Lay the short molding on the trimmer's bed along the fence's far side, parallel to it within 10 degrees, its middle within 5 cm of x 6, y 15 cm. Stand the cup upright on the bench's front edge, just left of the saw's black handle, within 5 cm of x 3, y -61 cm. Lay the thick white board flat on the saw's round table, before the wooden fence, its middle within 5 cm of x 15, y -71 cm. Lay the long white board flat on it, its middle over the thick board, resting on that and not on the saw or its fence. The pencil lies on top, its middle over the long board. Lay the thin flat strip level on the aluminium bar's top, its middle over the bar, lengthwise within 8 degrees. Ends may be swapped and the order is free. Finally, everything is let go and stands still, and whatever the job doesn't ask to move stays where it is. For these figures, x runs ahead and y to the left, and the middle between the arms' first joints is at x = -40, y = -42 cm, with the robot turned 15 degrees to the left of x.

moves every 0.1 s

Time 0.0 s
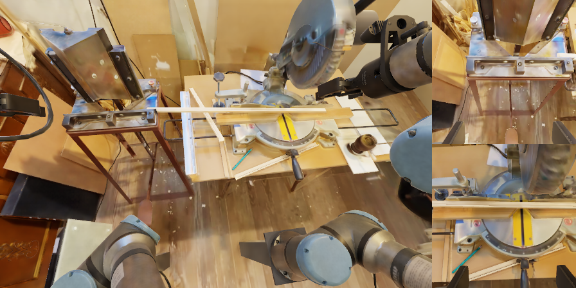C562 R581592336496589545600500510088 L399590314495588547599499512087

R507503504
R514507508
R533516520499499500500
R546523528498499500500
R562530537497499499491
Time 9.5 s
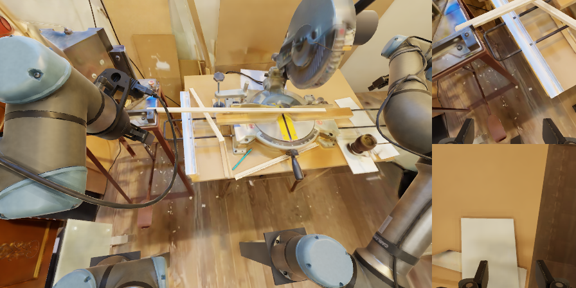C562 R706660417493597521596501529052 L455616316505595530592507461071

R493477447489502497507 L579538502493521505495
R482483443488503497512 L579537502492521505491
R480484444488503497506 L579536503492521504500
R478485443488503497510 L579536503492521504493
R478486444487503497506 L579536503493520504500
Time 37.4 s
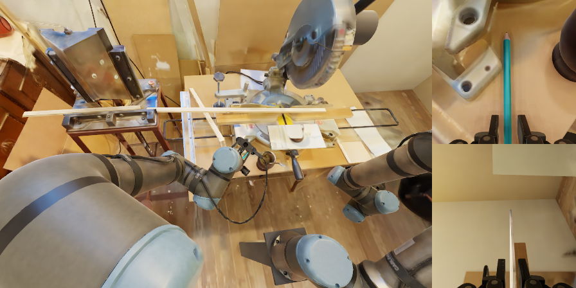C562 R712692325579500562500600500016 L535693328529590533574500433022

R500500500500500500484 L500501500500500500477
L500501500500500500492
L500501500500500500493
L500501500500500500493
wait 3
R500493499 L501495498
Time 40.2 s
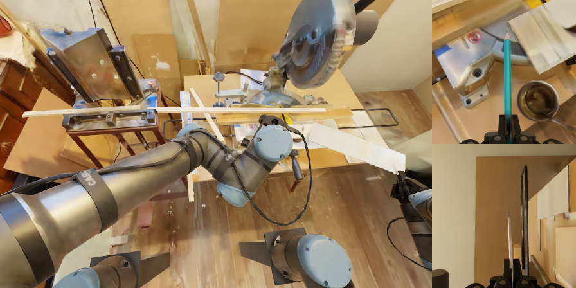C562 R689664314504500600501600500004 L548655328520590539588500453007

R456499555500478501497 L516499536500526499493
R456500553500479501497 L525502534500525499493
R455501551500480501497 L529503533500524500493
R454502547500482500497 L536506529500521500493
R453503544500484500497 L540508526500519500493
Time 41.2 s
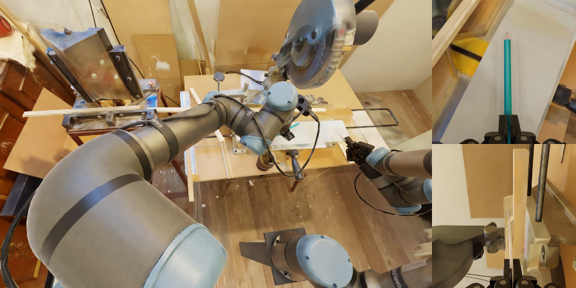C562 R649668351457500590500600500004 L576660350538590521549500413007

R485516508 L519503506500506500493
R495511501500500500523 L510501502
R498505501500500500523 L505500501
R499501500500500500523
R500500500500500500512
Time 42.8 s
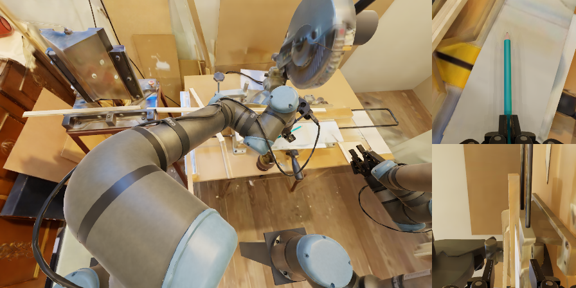C562 R657669339471500596499600500039 L580666351539590520546500411006

R538482483500530499531 L499514500
R527488488500521499519 L499511500
R511495495500509500509 L500507500500500500520
R505497497500504500500 L500504500500500500520
L499502500500500500520
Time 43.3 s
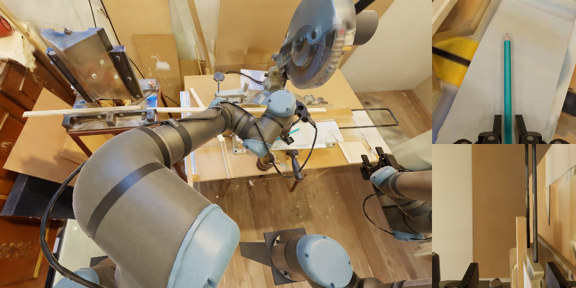C562 R669664334501500600499600500071 L580670351539590520546500411016

L499500500500500500510
hold
hold
hold
L497492499
L493485497
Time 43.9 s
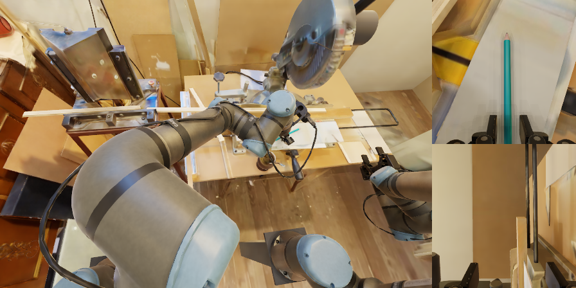C562 R669663334501500600499600500071 L580669350539590520546500411026

L485471492
L480462488
L470457479501500500518
L463458473501500500518
L457464467500500500536
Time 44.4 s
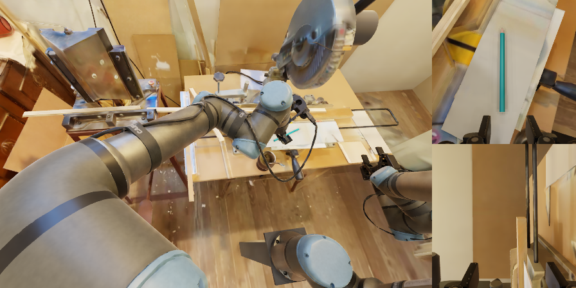C562 R669663334501500600499600500071 L568653342539590520546500411042

L456467466500500500524
L466477473500500500525
L476483481500500500513
L490493492500500500506
L495497496
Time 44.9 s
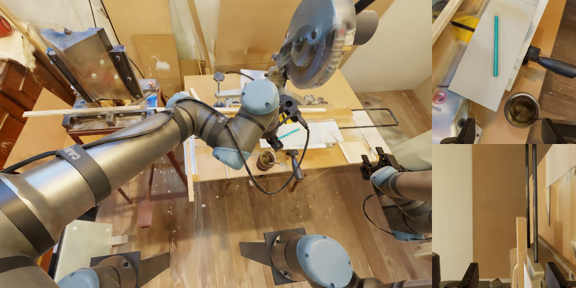C562 R669663334501500600499600500071 L556644333539590520546500411069

hold
hold
hold
hold
hold
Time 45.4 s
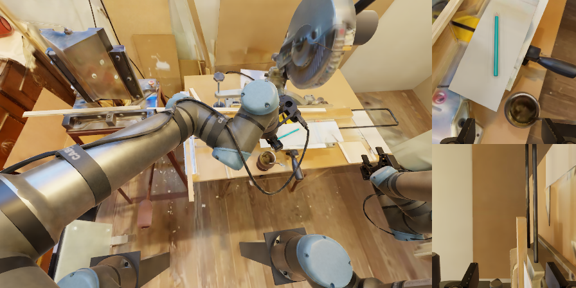C562 R669663334501500600499600500071 L556644333539590520546500411069

hold
hold
hold
hold
hold
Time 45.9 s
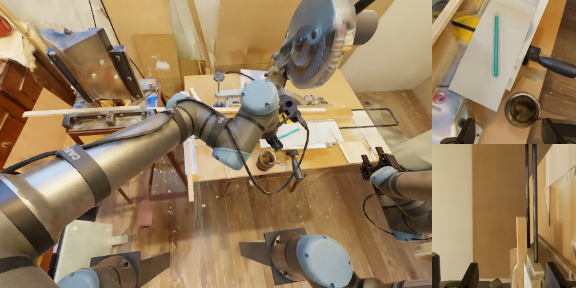C562 R669663334501500600499600500071 L556644333539590520546500411069

hold
hold
hold
hold
hold
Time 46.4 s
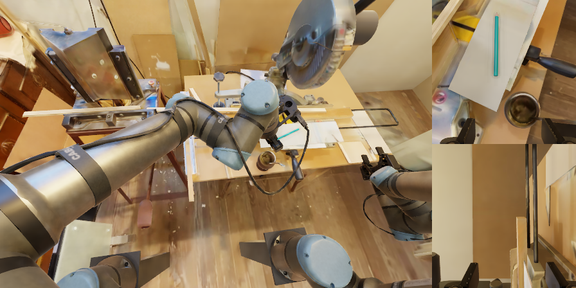C562 R669663334501500600499600500071 L556644333539590520546500411069

done
